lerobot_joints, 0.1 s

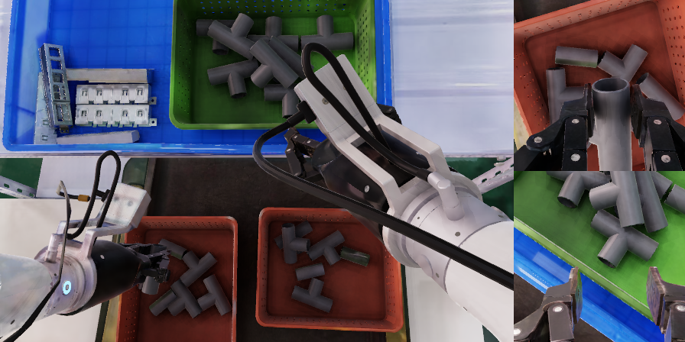R joints 117 -69 -85 76 -109 -56 113, 651 -3 423, 60 35 -72, 60 -79 12, 41. L joints -106 55 85 -69 99 75 -112, 494 222 222, 21 -11 -97, -24 -97 6, 23. Camera 455 18 896, 26 8 -96, 6 -100 -6
{"right_j1.pos": 117.0, "right_j2.pos": -68.6, "right_j3.pos": -85.0, "right_j4.pos": 76.1, "right_j5.pos": -109.4, "right_j6.pos": -56.4, "right_j7.pos": 112.8, "right_grip.pos": 43, "left_j1.pos": -105.6, "left_j2.pos": 55.2, "left_j3.pos": 85.0, "left_j4.pos": -68.8, "left_j5.pos": 98.7, "left_j6.pos": 74.8, "left_j7.pos": -111.9, "left_grip.pos": 25}

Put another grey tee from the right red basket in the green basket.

{"right_j1.pos": 118.0, "right_j2.pos": -67.1, "right_j3.pos": -85.2, "right_j4.pos": 77.9, "right_j5.pos": -105.9, "right_j6.pos": -58.4, "right_j7.pos": 107.9, "right_grip.pos": 44, "left_j1.pos": -108.2, "left_j2.pos": 53.2, "left_j3.pos": 83.4, "left_j4.pos": -71.0, "left_j5.pos": 97.2, "left_j6.pos": 75.7, "left_j7.pos": -111.2, "left_grip.pos": 0}
